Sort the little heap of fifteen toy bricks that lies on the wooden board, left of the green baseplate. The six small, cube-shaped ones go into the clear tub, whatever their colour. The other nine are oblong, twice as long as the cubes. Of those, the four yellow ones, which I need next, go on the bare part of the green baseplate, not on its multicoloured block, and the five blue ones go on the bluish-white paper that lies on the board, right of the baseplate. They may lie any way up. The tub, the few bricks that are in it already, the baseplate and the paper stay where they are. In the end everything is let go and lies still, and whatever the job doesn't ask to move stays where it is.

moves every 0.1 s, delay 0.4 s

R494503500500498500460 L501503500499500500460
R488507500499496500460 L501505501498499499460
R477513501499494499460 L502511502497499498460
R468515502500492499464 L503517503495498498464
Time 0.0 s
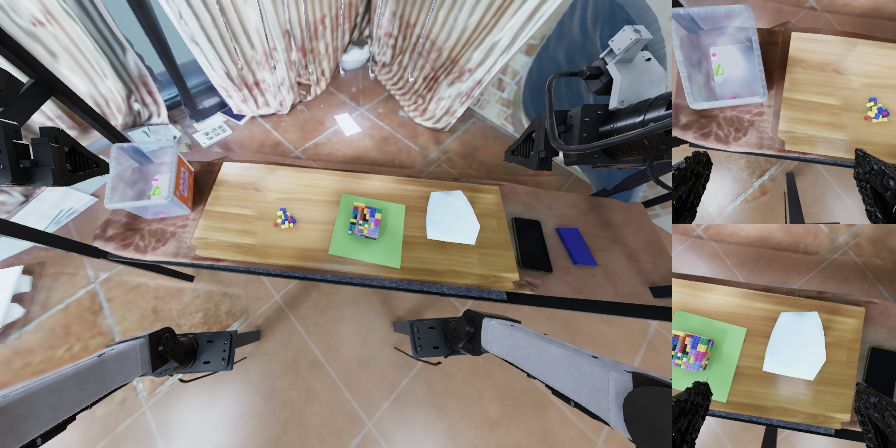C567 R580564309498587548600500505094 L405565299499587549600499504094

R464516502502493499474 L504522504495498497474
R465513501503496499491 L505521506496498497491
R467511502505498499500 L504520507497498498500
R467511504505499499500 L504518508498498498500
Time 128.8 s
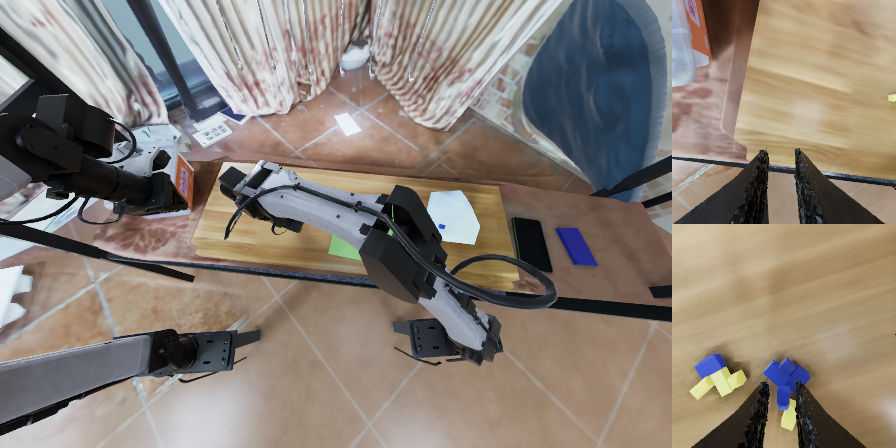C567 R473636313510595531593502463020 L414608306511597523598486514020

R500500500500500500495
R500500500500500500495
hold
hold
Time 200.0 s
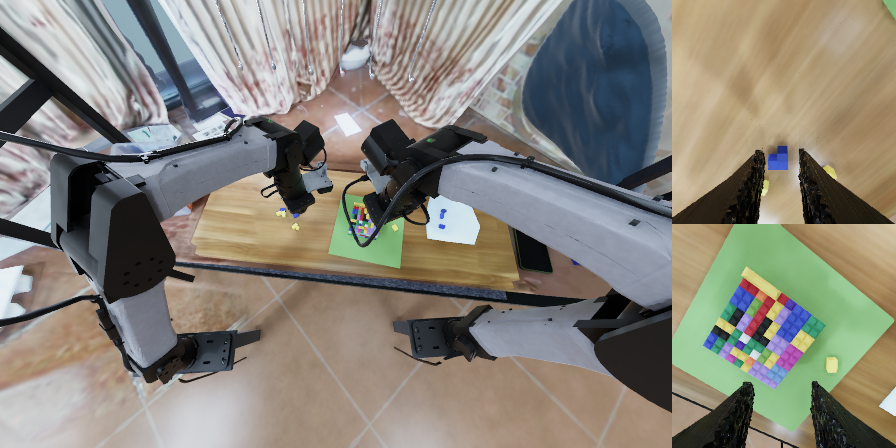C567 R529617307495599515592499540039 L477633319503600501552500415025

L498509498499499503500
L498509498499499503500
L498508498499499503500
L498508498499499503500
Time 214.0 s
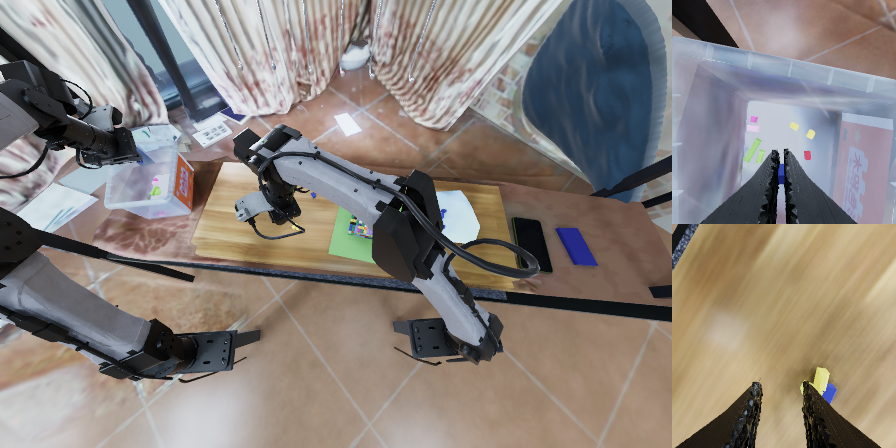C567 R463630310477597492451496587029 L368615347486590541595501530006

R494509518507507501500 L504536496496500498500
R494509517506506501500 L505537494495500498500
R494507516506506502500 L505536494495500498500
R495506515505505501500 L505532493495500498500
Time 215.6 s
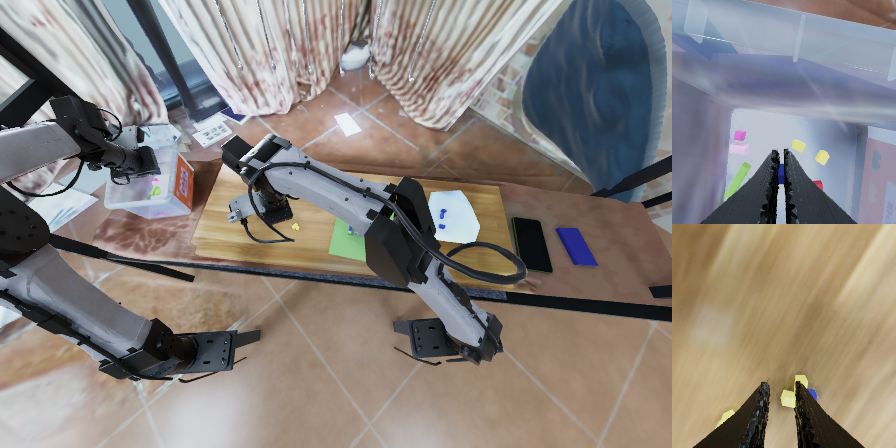C567 R460632313479598505461487591019 L367631350486590542596501530006

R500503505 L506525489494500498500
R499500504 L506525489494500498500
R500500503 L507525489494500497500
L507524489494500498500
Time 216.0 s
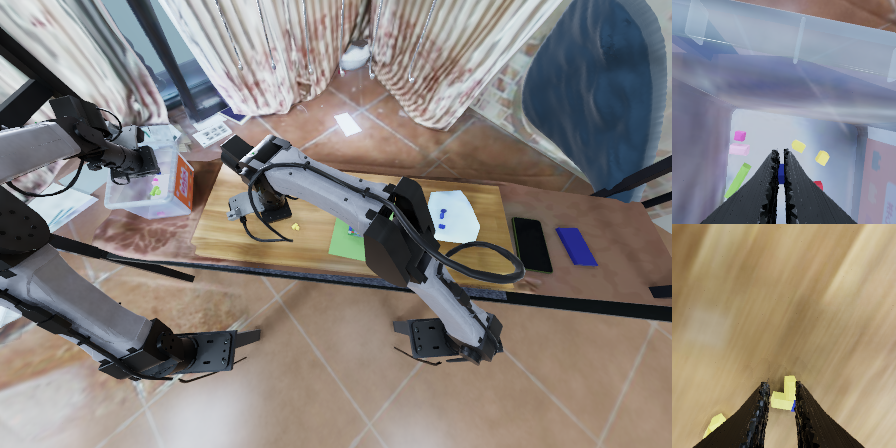C567 R459632314478597508463484592019 L367631350486589543596501530006

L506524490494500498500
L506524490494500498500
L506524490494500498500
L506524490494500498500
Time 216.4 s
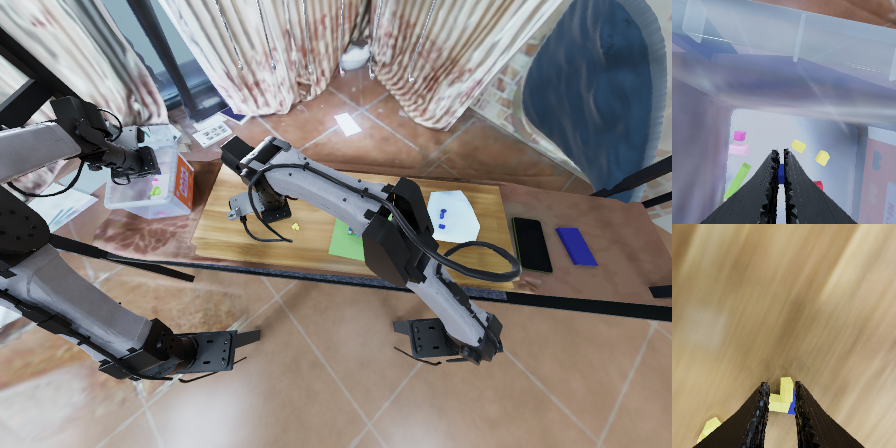C567 R458633315478597510464483592019 L367632350486589543596501530006

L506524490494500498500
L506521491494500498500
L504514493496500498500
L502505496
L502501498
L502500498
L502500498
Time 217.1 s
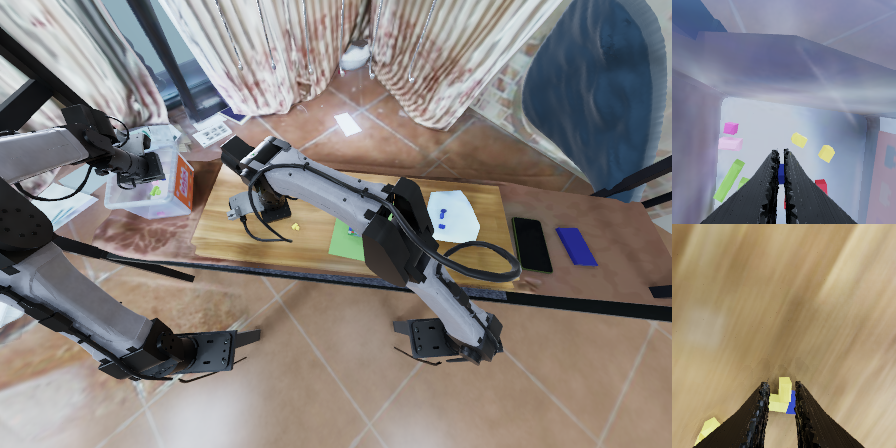C567 R458633316478597510464482592019 L368637348488591539596500530006

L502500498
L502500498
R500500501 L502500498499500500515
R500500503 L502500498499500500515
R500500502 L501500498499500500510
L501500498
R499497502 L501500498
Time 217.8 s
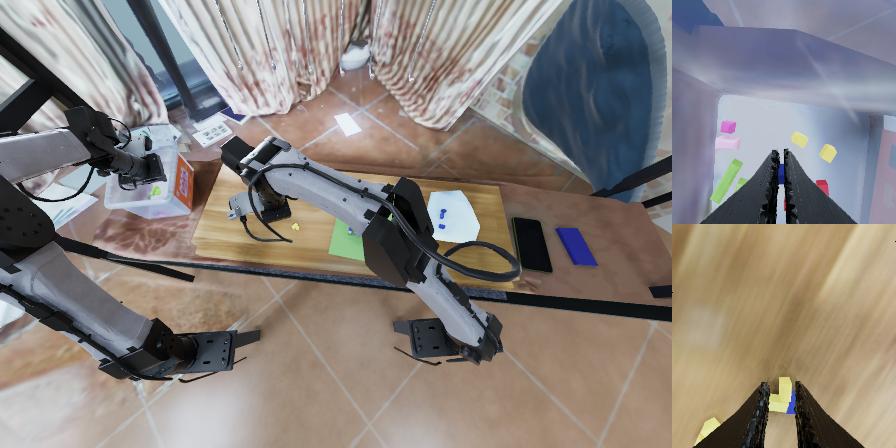C567 R458633316478597510464482592019 L368637348488592538596500530009

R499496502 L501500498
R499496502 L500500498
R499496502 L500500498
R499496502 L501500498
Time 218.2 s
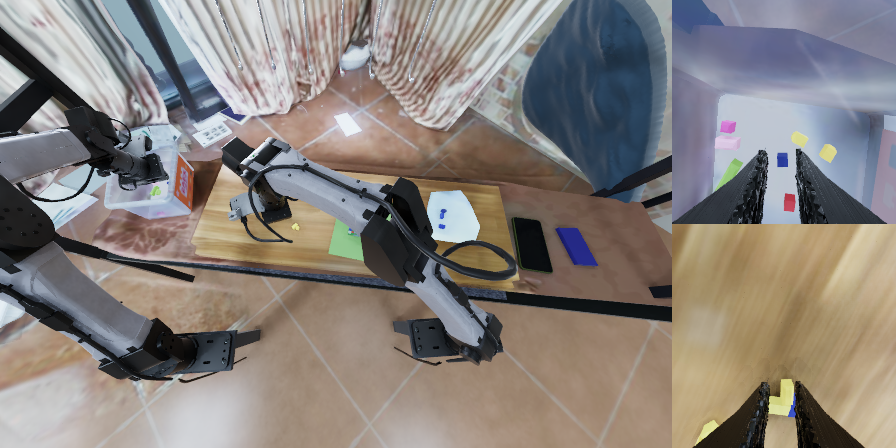C567 R459634316479597510464483592019 L368638348488592538596500530021

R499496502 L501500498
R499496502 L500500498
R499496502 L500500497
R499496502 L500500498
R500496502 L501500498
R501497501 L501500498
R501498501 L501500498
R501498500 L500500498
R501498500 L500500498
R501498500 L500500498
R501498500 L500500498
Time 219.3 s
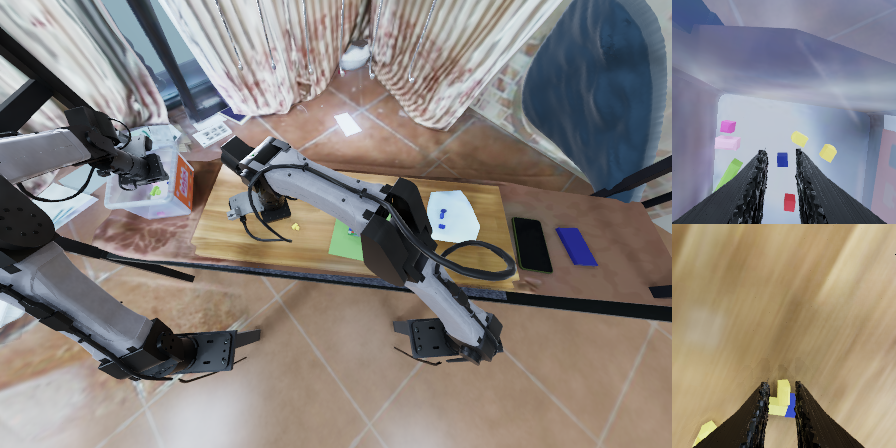C567 R458634316478597510464482592019 L368638348488592538596500530021

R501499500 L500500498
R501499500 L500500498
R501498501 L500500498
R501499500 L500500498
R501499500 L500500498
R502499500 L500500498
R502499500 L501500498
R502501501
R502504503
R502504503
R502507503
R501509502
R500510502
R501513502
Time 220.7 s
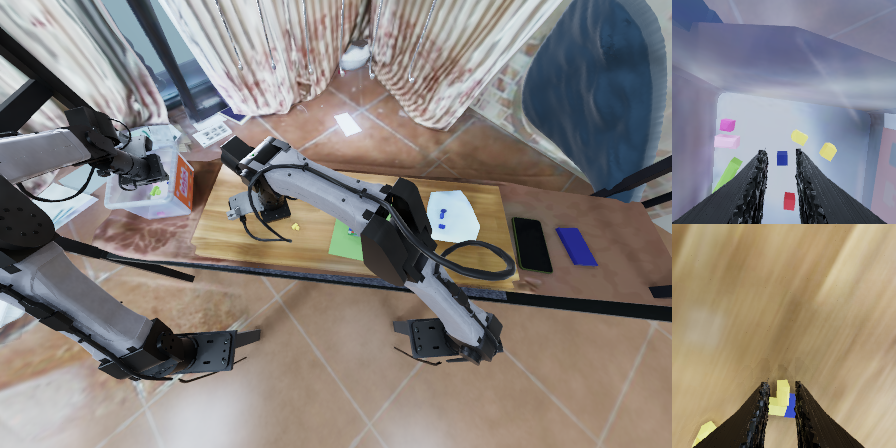C567 R458634316478597510464482592019 L369638347488592538596500530021

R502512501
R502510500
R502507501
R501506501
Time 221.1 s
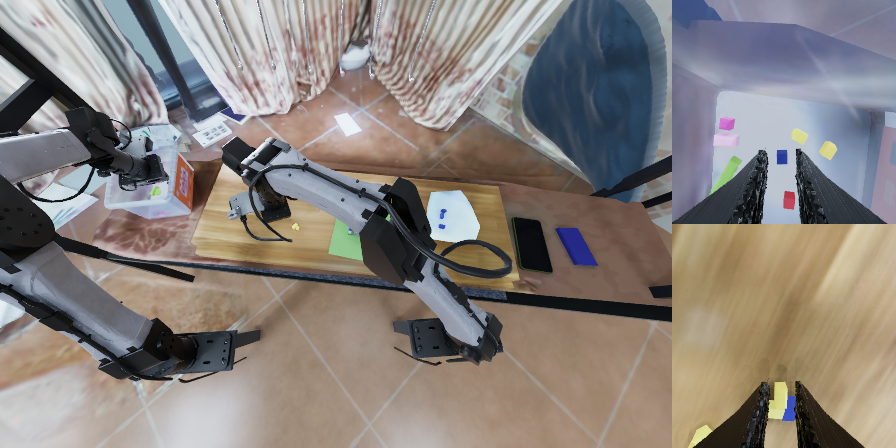C567 R458634317478597510464482592019 L369638347488592538596500530021

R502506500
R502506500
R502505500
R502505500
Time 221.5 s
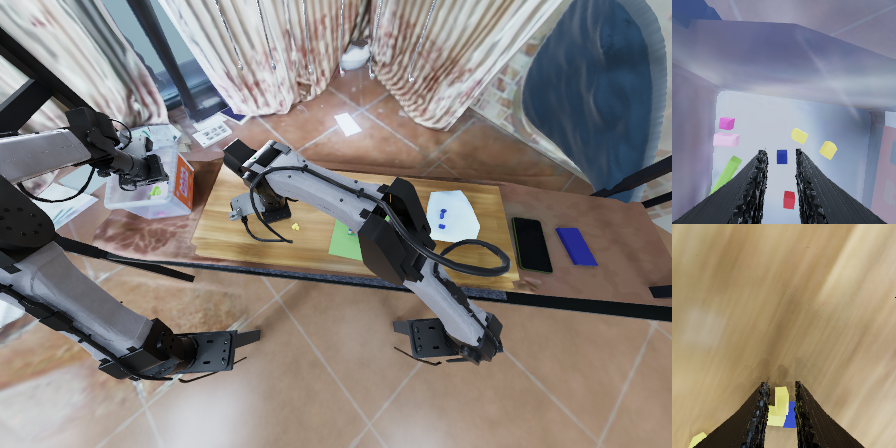C567 R458636317478597510465482592019 L369638347488592537596500530021

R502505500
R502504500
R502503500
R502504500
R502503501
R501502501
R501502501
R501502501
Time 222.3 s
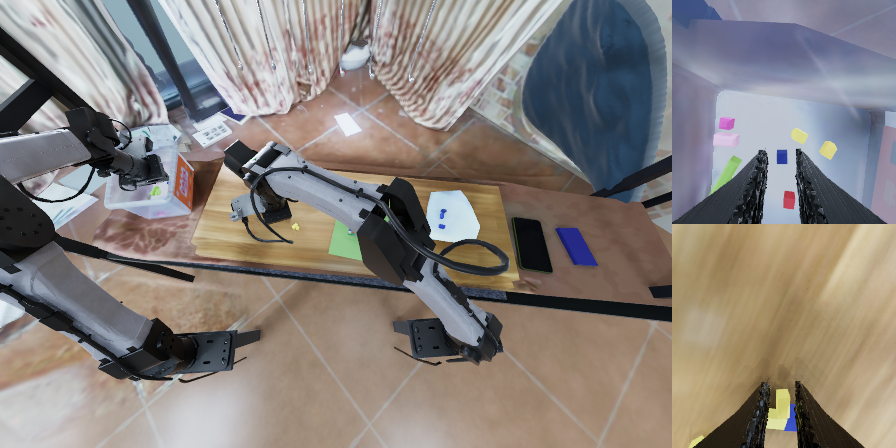C567 R458637317478597510464482592019 L369638347488592537596500530021

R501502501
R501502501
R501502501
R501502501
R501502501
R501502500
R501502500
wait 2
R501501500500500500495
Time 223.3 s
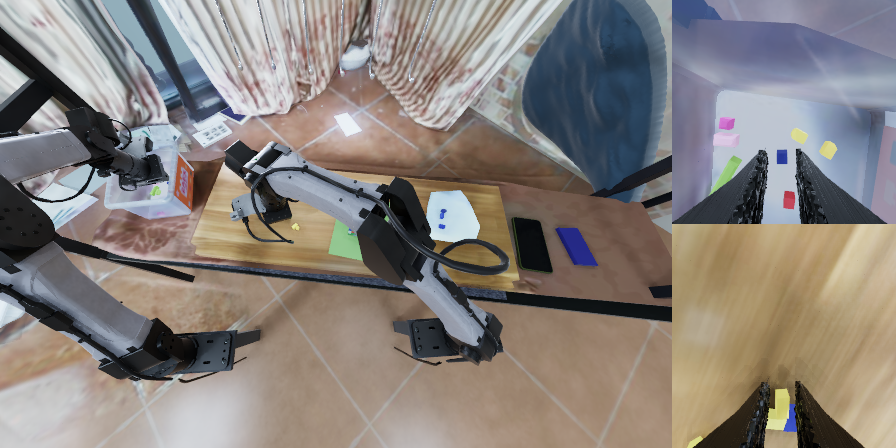C567 R458637317478597510465482592019 L369638347488592537596500530021

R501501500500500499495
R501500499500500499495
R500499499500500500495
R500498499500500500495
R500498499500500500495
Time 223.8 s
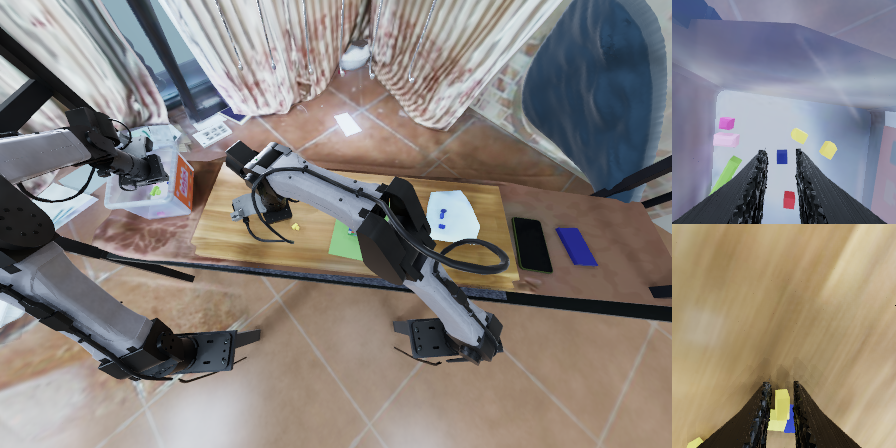C567 R458638317478597510465482592016 L369638347488592537596500530021

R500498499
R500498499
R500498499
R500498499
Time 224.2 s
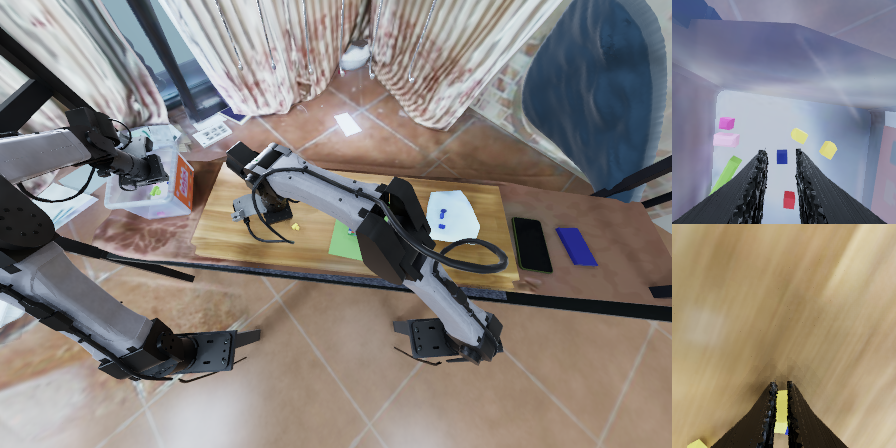C567 R458638317478597510465483592009 L369638347488592537596500530021

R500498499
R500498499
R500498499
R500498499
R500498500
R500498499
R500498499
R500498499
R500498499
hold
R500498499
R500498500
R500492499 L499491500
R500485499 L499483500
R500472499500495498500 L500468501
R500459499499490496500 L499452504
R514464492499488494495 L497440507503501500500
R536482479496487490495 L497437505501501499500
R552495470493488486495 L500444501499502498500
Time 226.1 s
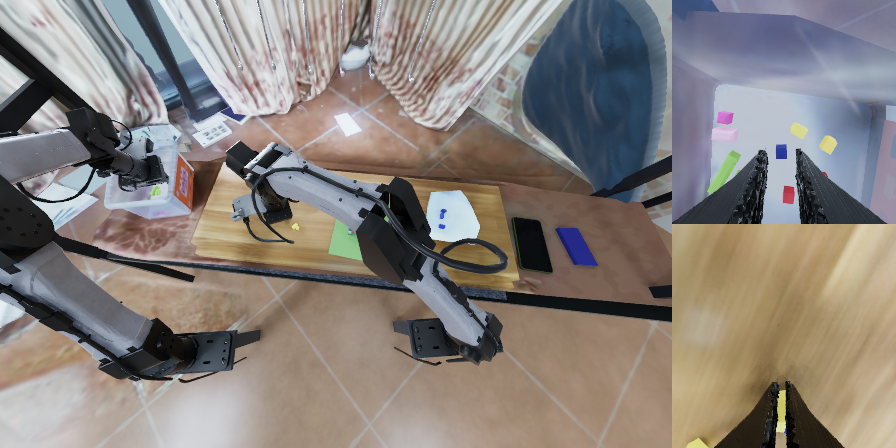C567 R458637317478597510465482592007 L369638346489593535596500530021

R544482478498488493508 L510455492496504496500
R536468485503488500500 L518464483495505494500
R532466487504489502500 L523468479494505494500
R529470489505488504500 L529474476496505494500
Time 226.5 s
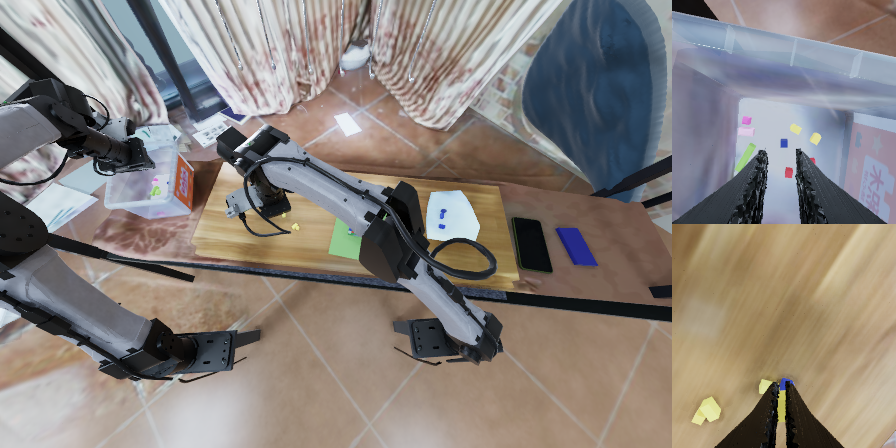C567 R461631315483598507455486588007 L368622348488592538596500530021

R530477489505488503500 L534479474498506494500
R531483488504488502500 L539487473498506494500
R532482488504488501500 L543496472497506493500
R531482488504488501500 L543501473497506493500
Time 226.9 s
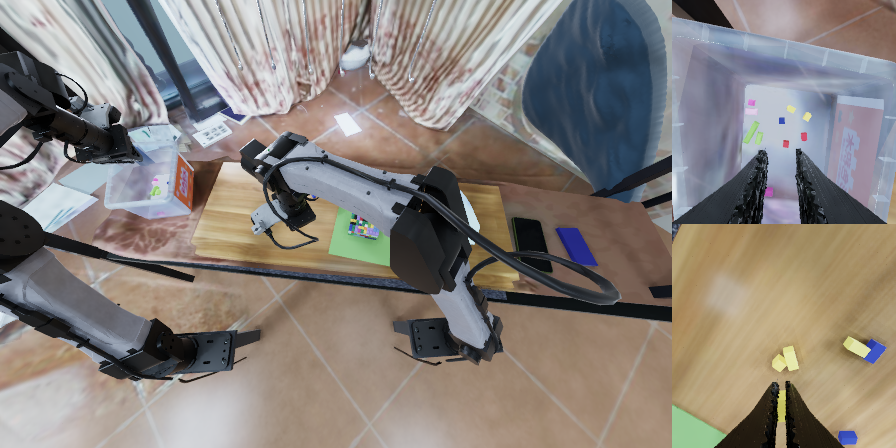C567 R476630307493600500445496584007 L370612344491594533596499529021

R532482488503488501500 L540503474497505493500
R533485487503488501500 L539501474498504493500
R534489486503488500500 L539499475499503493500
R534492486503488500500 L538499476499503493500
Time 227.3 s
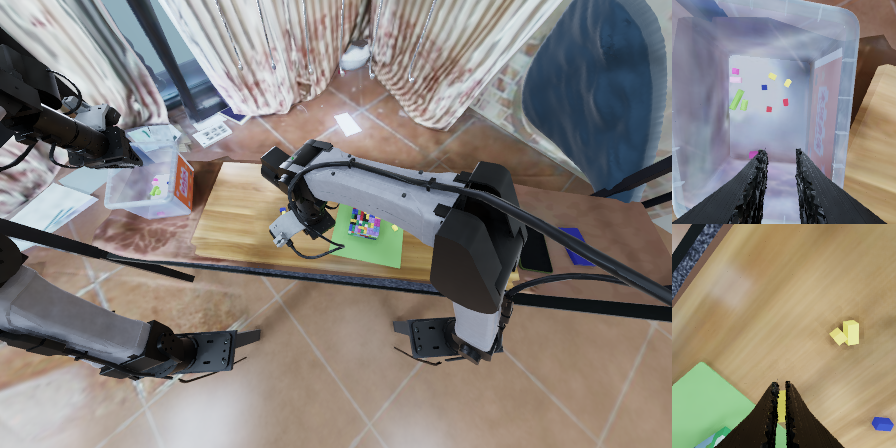C567 R488630301495600499437498577007 L380607334495595530597498525021

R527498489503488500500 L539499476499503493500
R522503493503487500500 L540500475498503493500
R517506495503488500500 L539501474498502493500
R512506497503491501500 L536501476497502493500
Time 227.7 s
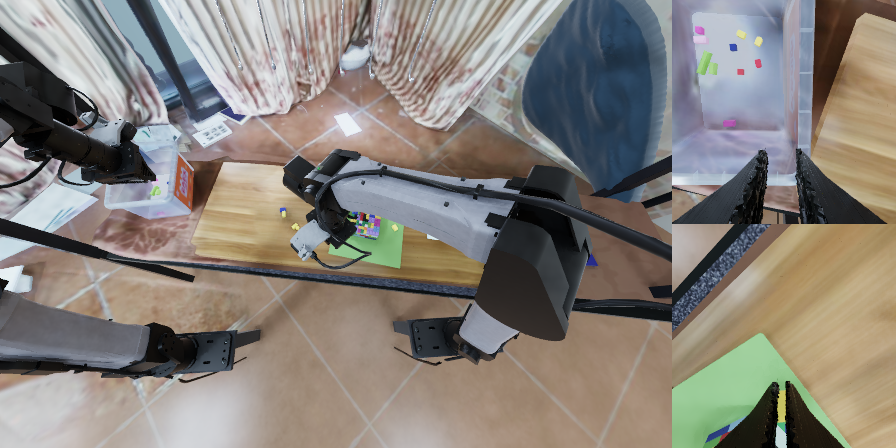C567 R500630295499600497429501571007 L390608324499596527598495520021

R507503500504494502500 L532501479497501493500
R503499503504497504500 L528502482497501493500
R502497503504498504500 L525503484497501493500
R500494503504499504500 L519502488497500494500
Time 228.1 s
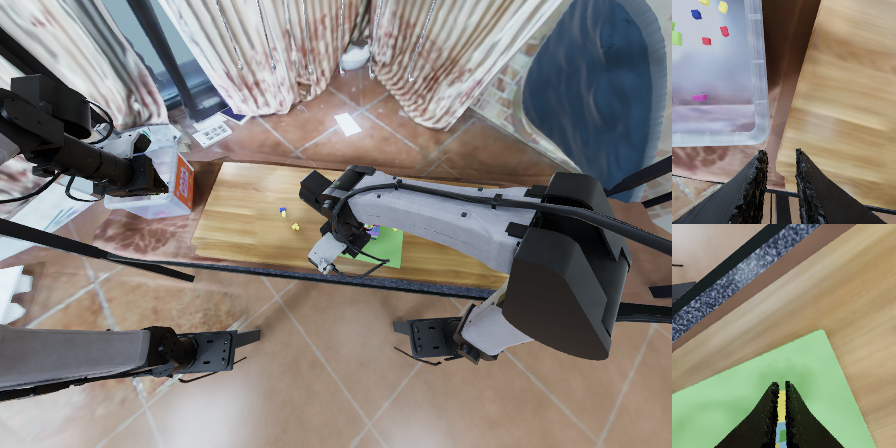C567 R508634291503600496423504563007 L400608317502597526598493516021

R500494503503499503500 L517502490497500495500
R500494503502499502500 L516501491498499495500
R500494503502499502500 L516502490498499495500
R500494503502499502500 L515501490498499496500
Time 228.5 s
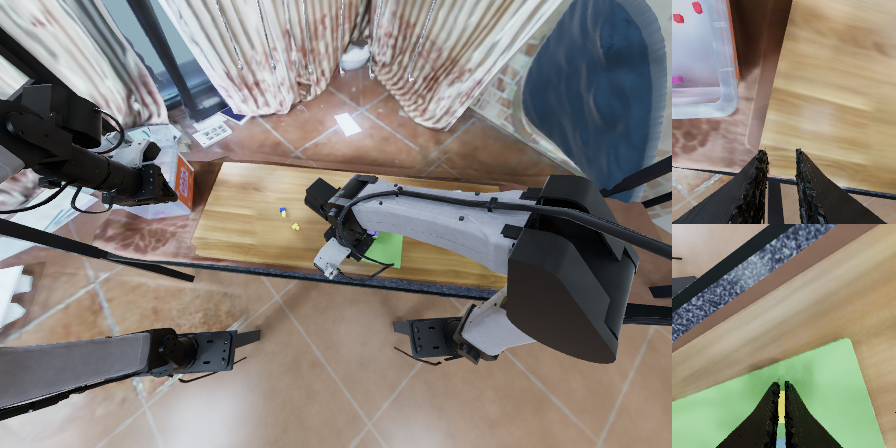C567 R510638290503600497420504560006 L407608311506597524599491514021

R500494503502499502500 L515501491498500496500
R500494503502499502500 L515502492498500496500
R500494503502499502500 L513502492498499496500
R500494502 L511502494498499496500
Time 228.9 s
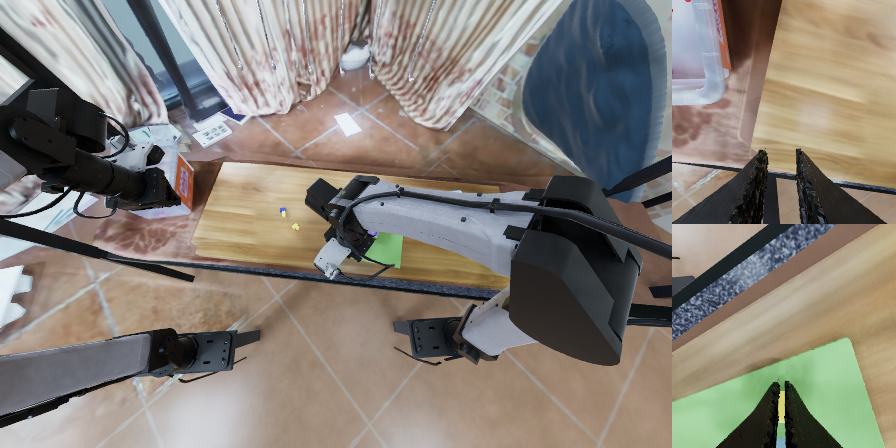C567 R510638290502600498420503560006 L410608309506597524598490514021

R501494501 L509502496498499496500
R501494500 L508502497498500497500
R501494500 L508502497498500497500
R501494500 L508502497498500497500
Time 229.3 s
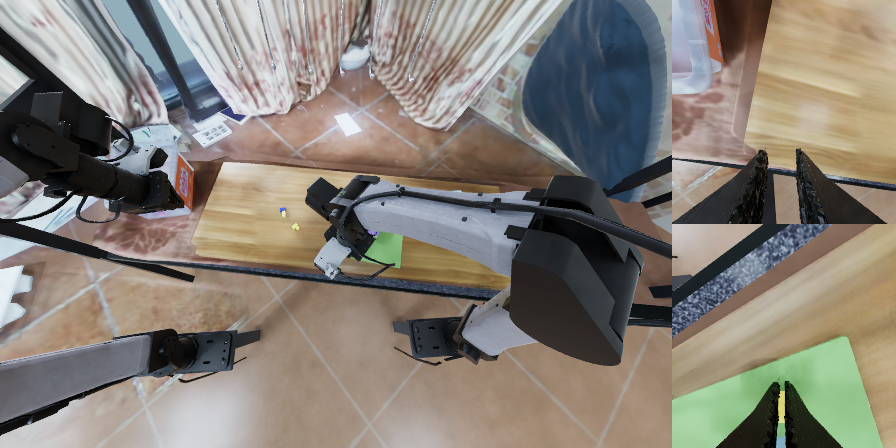C567 R510638291502600498420502560006 L412608307507597524598489514021

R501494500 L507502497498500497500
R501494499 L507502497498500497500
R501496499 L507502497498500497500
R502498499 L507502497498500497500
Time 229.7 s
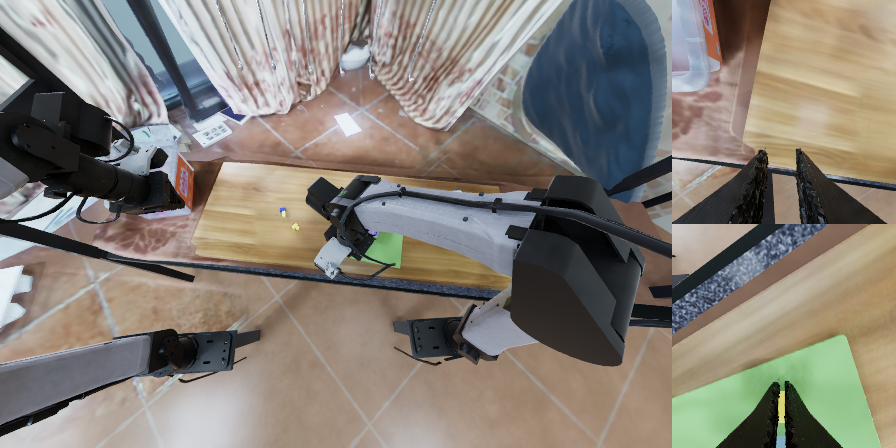C567 R510638291501600499420502559006 L413607307507597524598489514021

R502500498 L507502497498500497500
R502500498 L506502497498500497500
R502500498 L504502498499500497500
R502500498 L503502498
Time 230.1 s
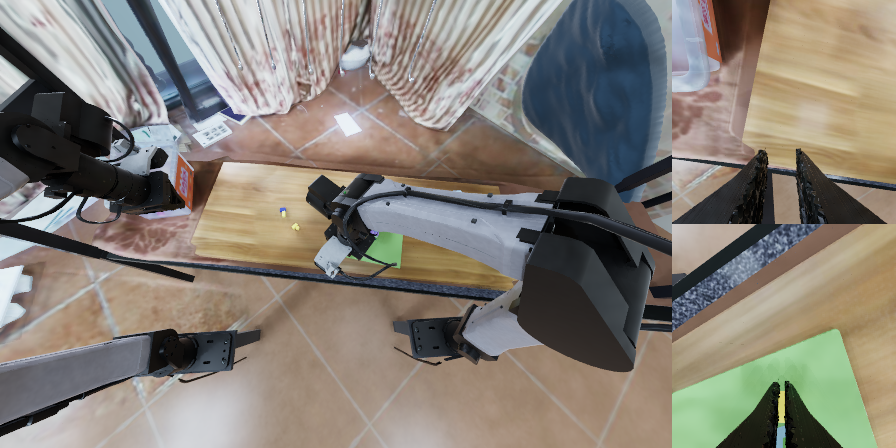C567 R510636292500600500420500559006 L413607307507597524598489514021

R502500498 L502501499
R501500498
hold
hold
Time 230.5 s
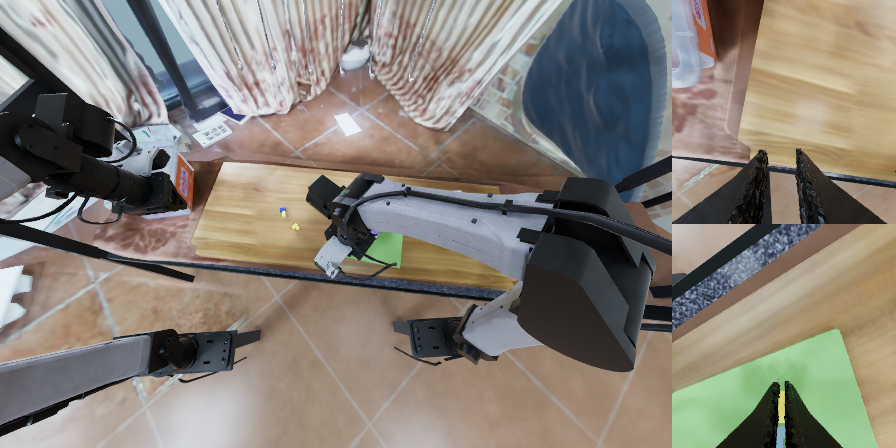C567 R510636292500600500420500559006 L414608306509597523598488514021

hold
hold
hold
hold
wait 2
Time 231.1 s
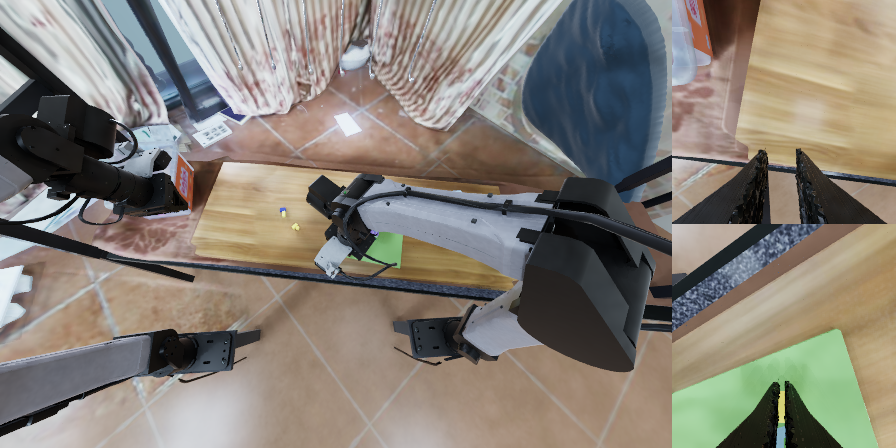C567 R510636292500600500420500559006 L414608306510597523598487514021

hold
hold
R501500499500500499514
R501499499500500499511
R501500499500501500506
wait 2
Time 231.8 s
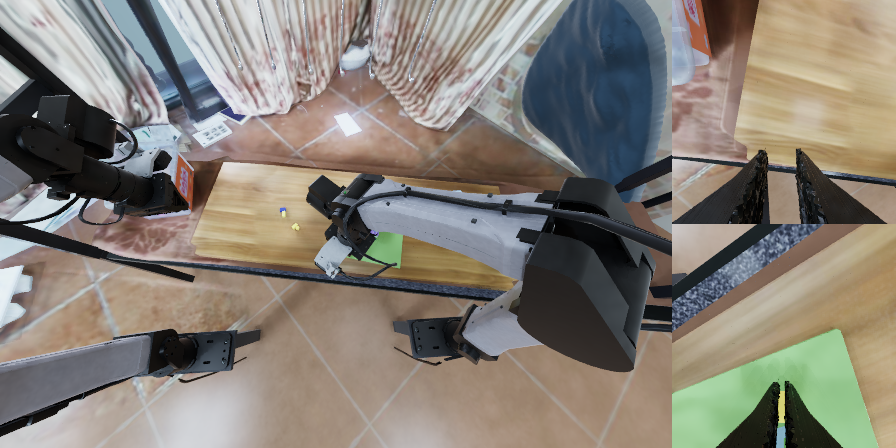C567 R510636292500600500420500559009 L415608306510597523598486514021

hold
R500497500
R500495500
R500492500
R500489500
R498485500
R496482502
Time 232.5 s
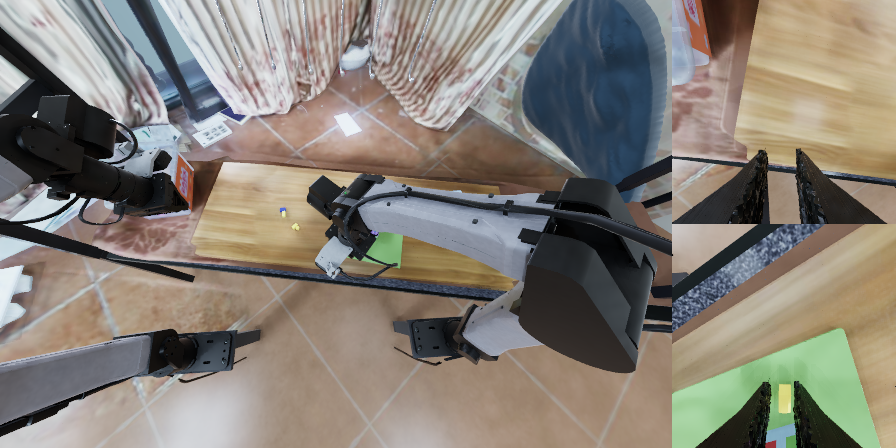C567 R510636291500600500420500559018 L415608306510597523598486514021

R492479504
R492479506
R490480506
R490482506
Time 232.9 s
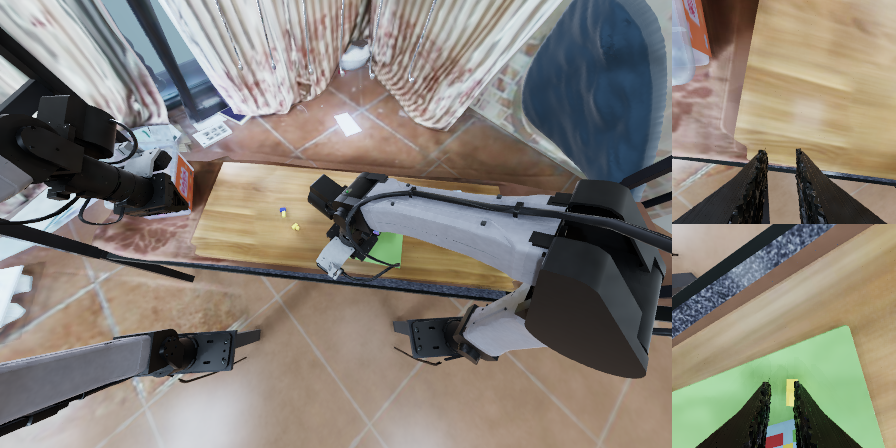C567 R511634291501600499420501559018 L415608306510597523598486514021

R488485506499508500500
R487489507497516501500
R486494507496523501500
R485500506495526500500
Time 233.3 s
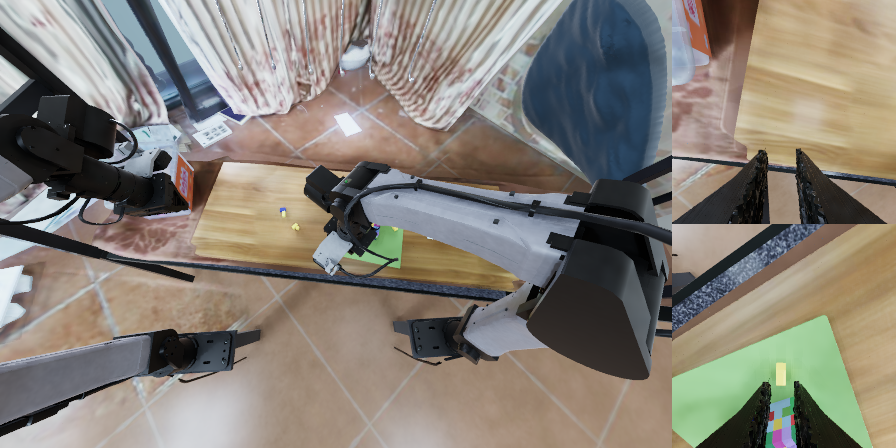C567 R509629292500600500420500559018 L415608306510597523598486514021

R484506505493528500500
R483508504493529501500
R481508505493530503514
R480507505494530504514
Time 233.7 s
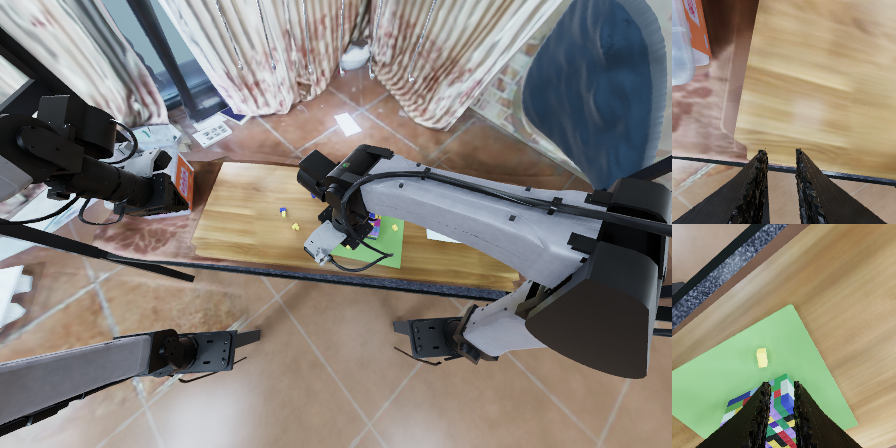C567 R505622295497600503427496569018 L415608306510597523598486514021

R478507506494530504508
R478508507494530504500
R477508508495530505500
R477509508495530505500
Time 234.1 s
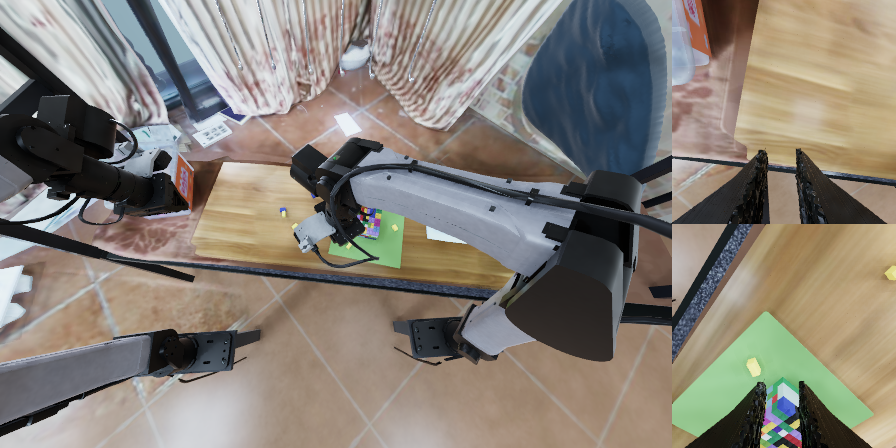C567 R502622297496600501447497585027 L415608306510597523598486514021

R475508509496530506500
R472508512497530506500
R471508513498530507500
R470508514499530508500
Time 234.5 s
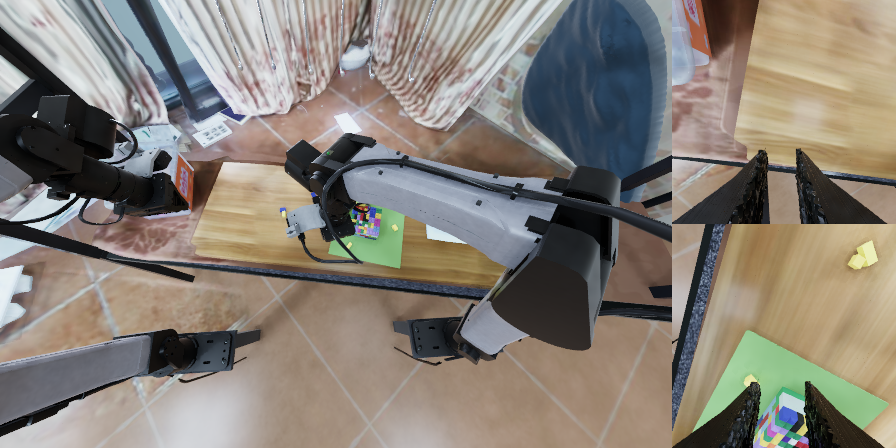C567 R499622298494600500468498595031 L415608306510597523598486514021

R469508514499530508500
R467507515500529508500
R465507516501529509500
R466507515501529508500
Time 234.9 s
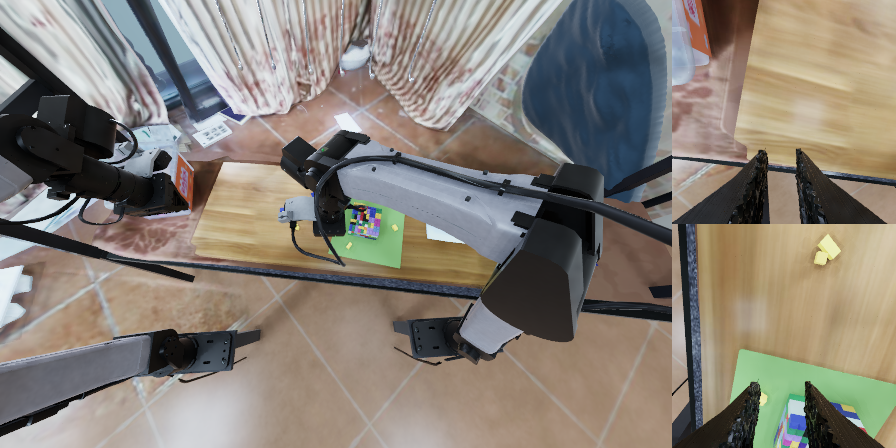C567 R496622300492600500495499600031 L415608306510597523598486514021

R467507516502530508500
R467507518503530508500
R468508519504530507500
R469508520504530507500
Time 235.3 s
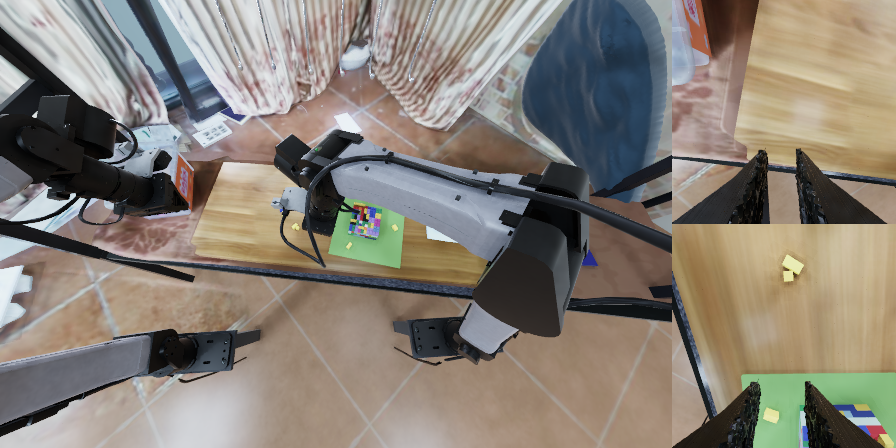C567 R492622301489599503522500598031 L415608306510597523598486514021

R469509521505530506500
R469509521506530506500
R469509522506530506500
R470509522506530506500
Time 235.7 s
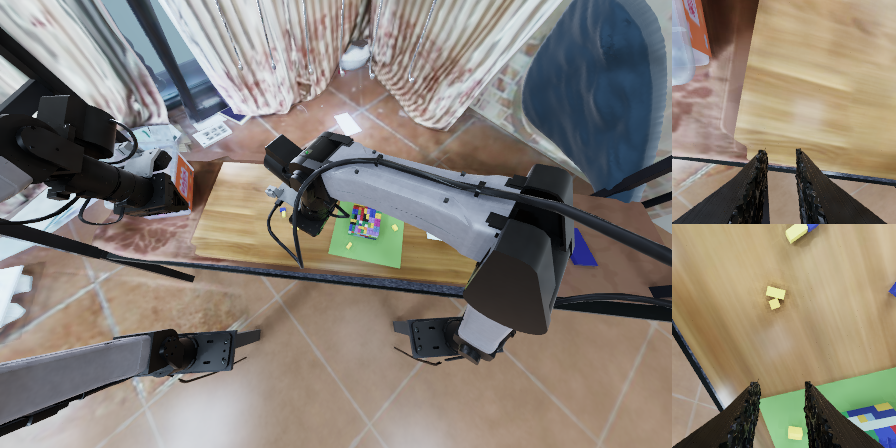C567 R486622303486599507550501587031 L415608306510597523598486514021

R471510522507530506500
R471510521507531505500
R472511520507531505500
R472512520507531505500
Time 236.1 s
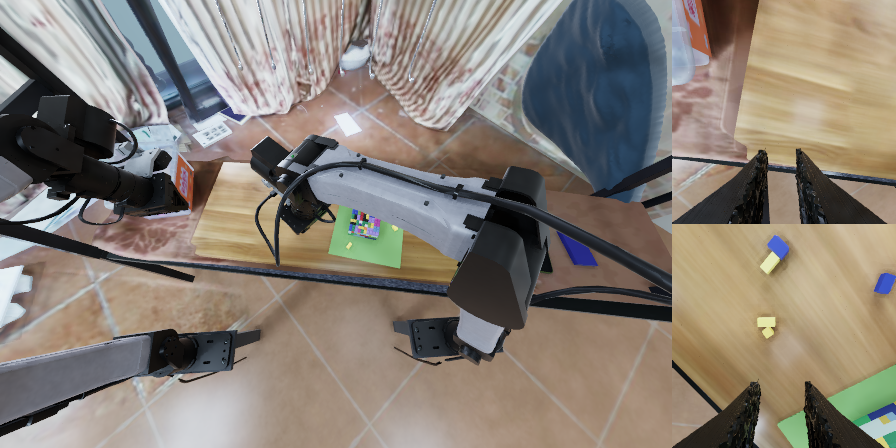C567 R481622305487598513571500571031 L415608306510597523598486514021

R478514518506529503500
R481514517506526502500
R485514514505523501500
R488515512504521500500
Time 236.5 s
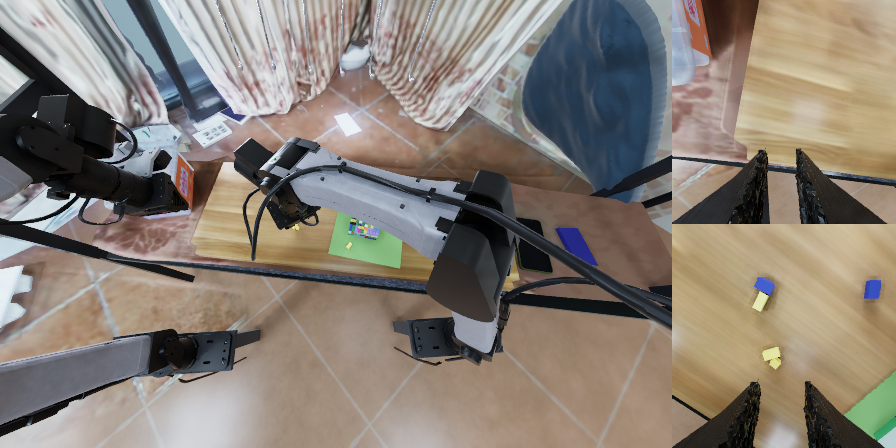C567 R475623309488597521587500550031 L415608306510597523598486514021

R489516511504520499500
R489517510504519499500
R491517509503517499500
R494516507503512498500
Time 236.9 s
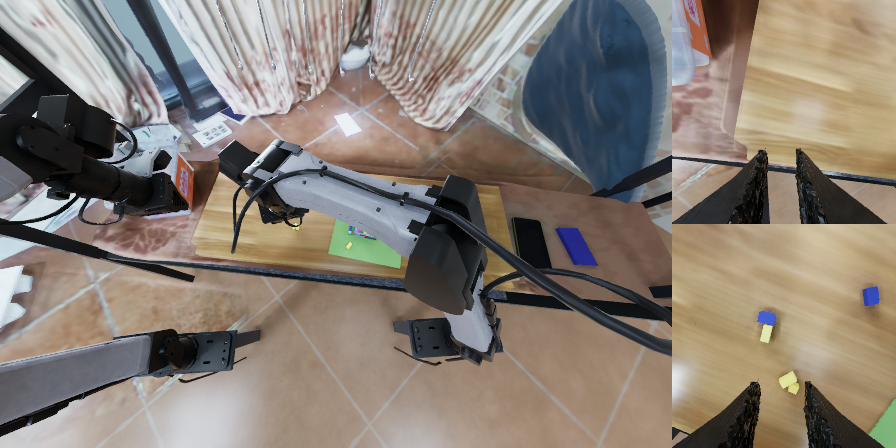C567 R470623312490596528596502529031 L415608306510597523598486514021

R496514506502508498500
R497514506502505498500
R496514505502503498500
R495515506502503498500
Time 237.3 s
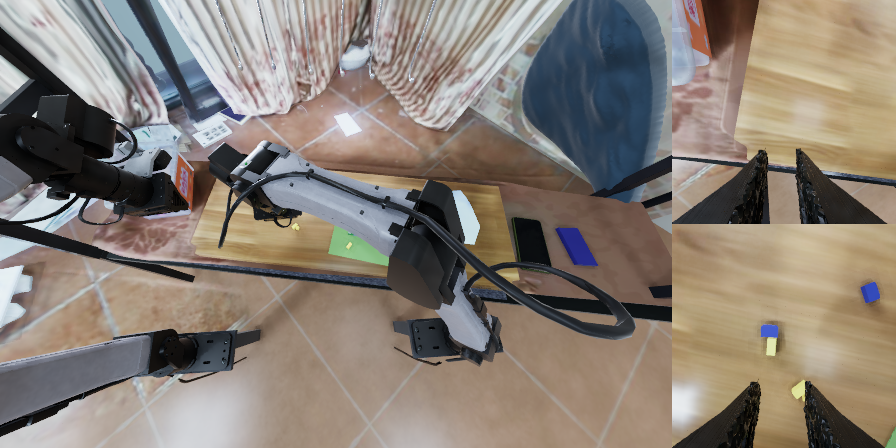C567 R468624313494595531599502514031 L415608306510597523598486514021

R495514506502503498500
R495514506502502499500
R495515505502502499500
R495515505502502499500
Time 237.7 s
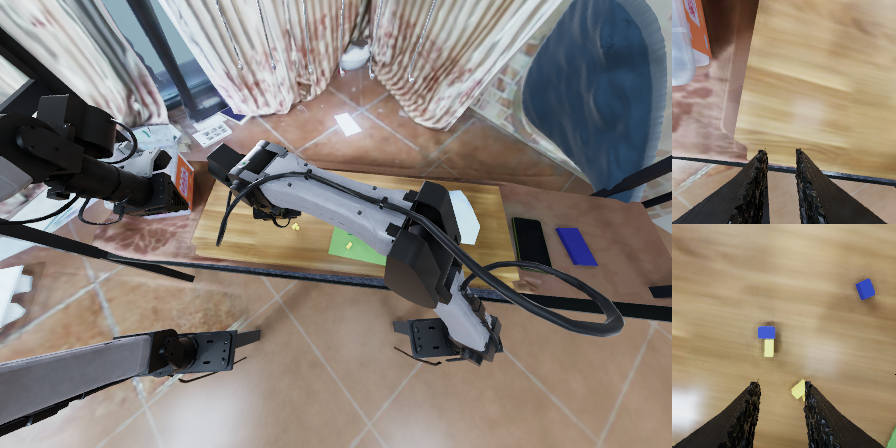C567 R468624314495595531599502511031 L415608306510597523598486514021

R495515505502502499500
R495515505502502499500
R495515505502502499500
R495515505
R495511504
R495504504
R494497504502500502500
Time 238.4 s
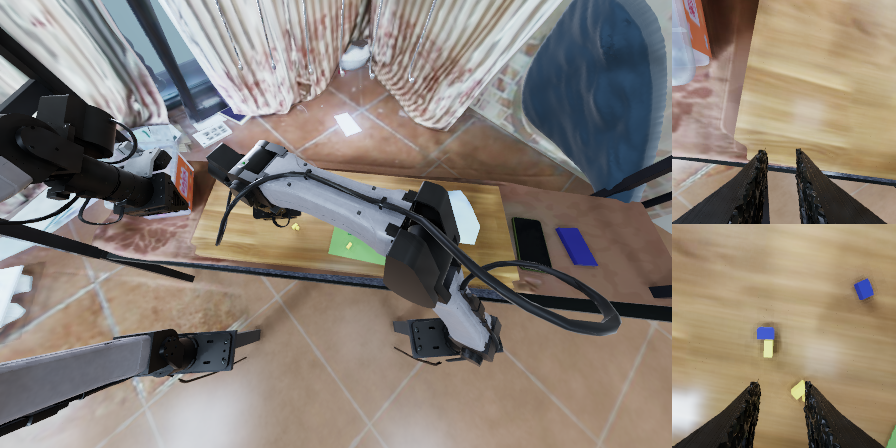C567 R468624314496595531600501510031 L415608306510597523598486514021

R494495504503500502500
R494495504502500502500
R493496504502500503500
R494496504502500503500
